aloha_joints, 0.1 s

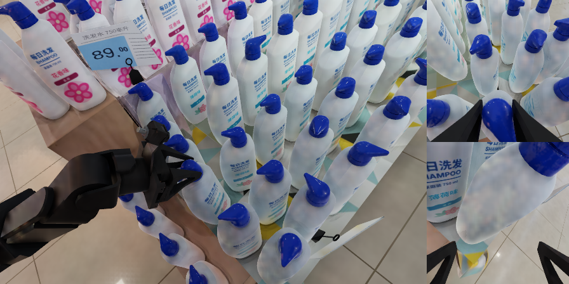R joints -12 -11 -27 -116 15 56 61, 444 -229 135, 80 0 -60, 29 -87 39, 99. L joints 51 -15 -50 94 42 19 -63, 558 -9 246, 65 -46 -61, -58 -82 1, 36. Camera 440 -205 597, 43 42 -80, 46 -86 -21
[0.891, -0.265, -0.872, 1.634, 0.731, 0.327, -1.097, 0.36, -0.205, -0.195, -0.465, -2.019, 0.258, 0.970, 1.068, 0.99]

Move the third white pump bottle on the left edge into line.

[0.878, -0.277, -0.876, 1.613, 0.733, 0.314, -1.081, 0.00, -0.205, -0.195, -0.465, -2.019, 0.258, 0.970, 1.068, 0.99]
